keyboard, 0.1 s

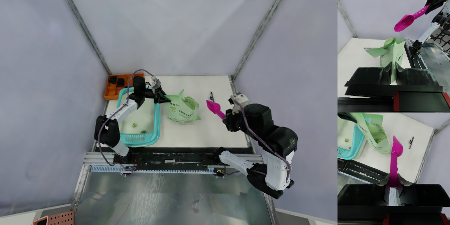R 261 578 281, -24 61 76, 93 -7 36, 20. L -17 683 475, 99 5 -11, -11 -12 -99, 10. Camera 970, -3 87 49, 100 3 0

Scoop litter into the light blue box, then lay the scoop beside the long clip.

R> d1 x20 L> a5 w1 x10
